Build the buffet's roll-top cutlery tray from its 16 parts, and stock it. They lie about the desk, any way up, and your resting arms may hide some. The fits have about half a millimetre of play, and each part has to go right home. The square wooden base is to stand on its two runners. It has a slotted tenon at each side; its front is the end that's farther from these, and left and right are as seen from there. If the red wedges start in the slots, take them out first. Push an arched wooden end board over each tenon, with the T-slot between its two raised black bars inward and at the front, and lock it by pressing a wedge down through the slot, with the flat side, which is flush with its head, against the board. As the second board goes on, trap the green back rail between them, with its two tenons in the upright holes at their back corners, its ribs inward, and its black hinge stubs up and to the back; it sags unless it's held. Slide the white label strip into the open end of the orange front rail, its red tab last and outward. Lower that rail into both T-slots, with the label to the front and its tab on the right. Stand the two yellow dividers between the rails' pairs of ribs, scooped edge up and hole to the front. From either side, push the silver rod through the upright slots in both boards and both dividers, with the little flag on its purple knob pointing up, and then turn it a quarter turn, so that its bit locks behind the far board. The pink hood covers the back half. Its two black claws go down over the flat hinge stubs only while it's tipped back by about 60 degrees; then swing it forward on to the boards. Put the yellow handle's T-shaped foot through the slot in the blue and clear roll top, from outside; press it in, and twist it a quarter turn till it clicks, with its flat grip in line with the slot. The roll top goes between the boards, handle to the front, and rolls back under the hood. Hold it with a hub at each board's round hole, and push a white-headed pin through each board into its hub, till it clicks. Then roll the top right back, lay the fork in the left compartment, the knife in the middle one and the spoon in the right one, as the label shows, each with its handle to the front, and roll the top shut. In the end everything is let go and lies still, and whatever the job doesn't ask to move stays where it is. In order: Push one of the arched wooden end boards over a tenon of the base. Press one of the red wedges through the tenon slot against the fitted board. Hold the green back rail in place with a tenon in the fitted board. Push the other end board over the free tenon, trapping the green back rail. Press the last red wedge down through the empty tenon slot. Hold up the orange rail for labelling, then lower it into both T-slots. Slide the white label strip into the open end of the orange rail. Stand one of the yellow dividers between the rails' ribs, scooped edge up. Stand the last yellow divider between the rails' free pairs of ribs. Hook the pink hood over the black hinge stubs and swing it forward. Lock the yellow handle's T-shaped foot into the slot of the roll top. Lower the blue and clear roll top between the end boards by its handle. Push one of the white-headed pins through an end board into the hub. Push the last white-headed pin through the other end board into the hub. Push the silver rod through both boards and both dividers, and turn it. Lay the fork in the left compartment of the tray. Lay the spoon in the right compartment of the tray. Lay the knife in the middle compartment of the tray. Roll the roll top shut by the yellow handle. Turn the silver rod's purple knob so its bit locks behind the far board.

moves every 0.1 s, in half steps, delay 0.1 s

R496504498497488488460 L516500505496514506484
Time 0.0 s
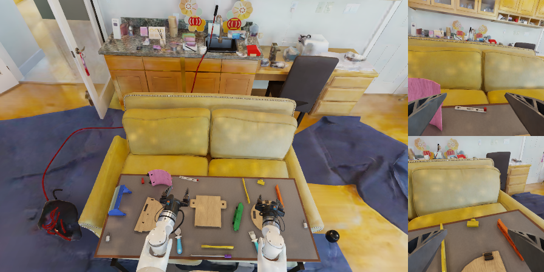C547 R595772386523534591597504474081e567760242 L473756393521517596597488481081e443757246

R494506496497476478460 L530500509493528512484
R494514492495472474460 L525508511493532516491
R496516492495472472475 L518520509493532516500
R496514492495472472487 L510532508493530516500
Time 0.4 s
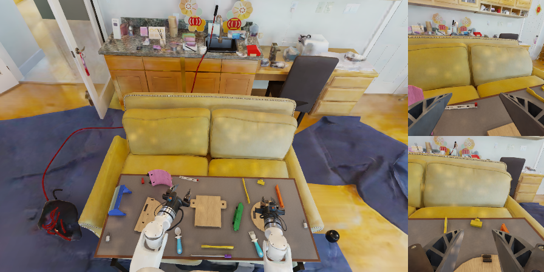C547 R593773386512532594599489491032e577757239 L480758394537524590593494463065e434756253

R496514492493472472500 L504536506493530516500
R496512492493472472500 L500538504491532516500
R498512494495472474500 L498538504491532516500
R498514494495472474500 L498538504493532516500
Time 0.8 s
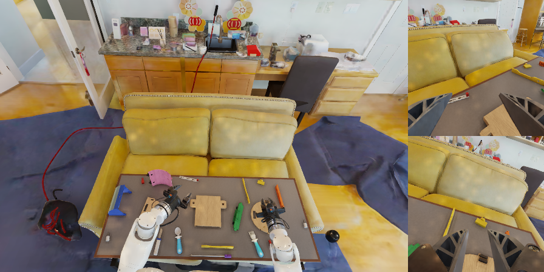C547 R591774385499535594595470512024e591751237 L482765394554534577582501442065e422751262

R498514492495472472500 L500540502493532516500
R496512492495472472500 L498540502491532516500
R496514492495472472500 L498542502491532516500
R496512494495472472500 L496540502493532516500
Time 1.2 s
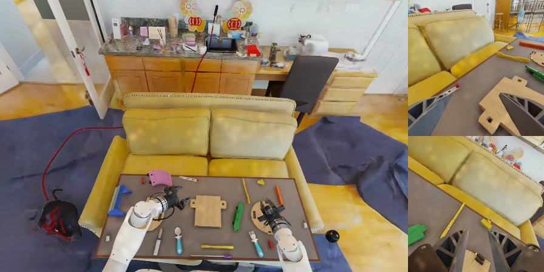C547 R590776384487539591582453532024e602744238 L483773394567544560565505424065e413744274

R498512494495472474500 L496542500493532516500
R496512494495470474500 L496540502491530516500
R498514492495472472500 L498542502491530516500
R498512494495472472500 L498540502491532516500
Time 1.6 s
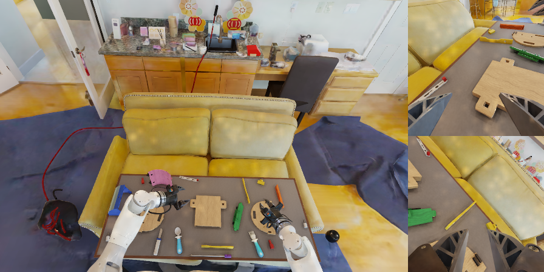C547 R588778383476545586563440549024e612737242 L483781394573555541544507411065e411739287

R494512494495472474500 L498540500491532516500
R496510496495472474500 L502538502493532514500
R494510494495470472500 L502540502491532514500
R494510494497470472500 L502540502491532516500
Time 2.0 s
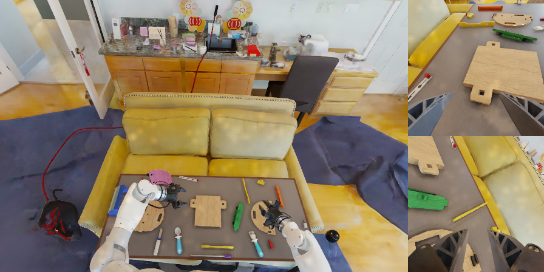C547 R587781381468554578539432563024e619730246 L483789393573565519521505402065e415736302

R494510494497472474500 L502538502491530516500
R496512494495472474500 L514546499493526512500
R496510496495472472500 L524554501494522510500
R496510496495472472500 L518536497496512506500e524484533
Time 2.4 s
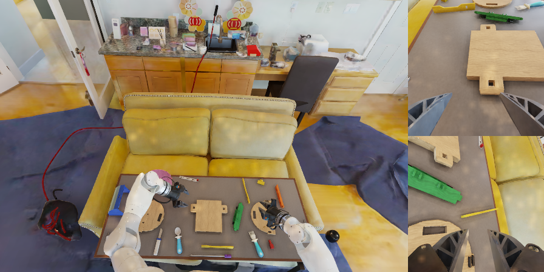C547 R585783380464563569511429570024e625723253 L485797393568573501500501400065e424733315

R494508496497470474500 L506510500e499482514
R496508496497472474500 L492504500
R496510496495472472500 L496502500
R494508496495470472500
